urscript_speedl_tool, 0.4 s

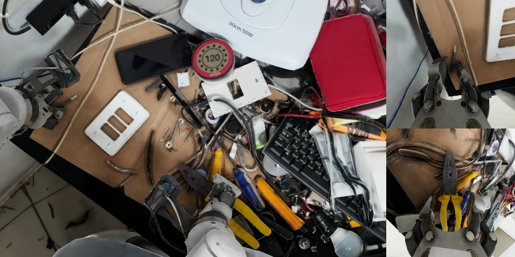R 40 1088 46, 4 88 48, 57 -41 71, 79. L -280 1109 230, 26 93 25, 63 3 -77, 19. Camera 1126, 0 99 16, 100 0 0

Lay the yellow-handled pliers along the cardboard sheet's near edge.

speedl(in_tool([-0.001, 0.000, 0.000, 0.00, -0.01, 0.00]), a=5) # right
rq_move(175) # right
speedl(in_tool([-0.001, -0.001, 0.005, 0.00, 0.01, 0.00]), a=5) # left
rq_move(255) # left
